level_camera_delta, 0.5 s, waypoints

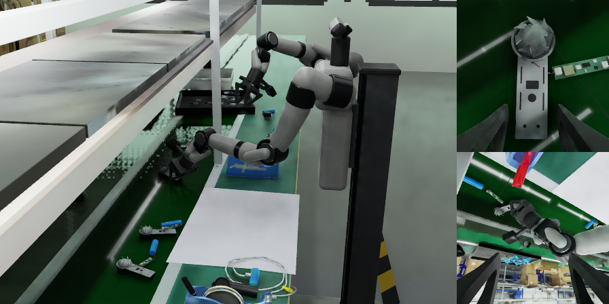R 51 526 1979, -45 87 -23, 44 -1 -90, 67. L -199 800 1927, -47 77 44, 67 -1 74, 45. Camera 823, 0 34 94, 100 0 0

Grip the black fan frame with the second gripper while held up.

R500500500500500500501 L507484493500502500504
